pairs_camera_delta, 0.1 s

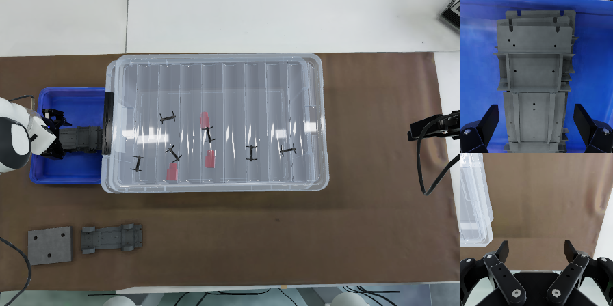R 413 -34 511, 1 18 98, 100 -3 -1, 87. L -529 -46 819, 1 14 99, 7 99 -14, 87. Camera 858, 0 -14 -99

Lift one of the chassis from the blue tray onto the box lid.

L: position x=-1 y=-2 z=+1 rotation rx=+0.0 ry=+0.0 rz=+0.1 grip=+1
